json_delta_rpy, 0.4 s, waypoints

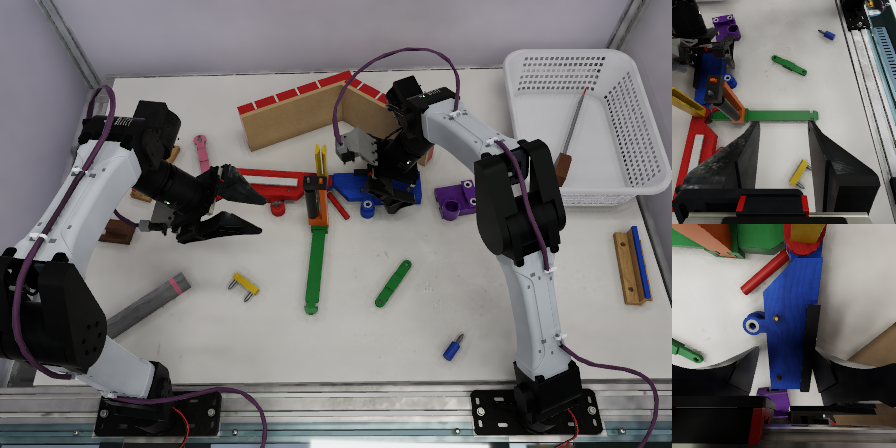R 415 -86 19, -4 48 -88, 100 2 -3, 80. L 255 137 203, -5 -64 -77, -100 8 0, 50. Camera -177 -14 929, 50 3 -87, 0 -100 -3

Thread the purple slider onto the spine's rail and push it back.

{"right": {"position": {"x": 5.8, "y": 4.0, "z": 2.2}, "rotation": {"roll": 0.9, "pitch": -1.2, "yaw": 0.0}}, "left": {"position": {"x": 0.2, "y": 0.0, "z": 0.1}, "rotation": {"roll": 0.0, "pitch": 0.0, "yaw": 0.1}, "grip": 0.57}}
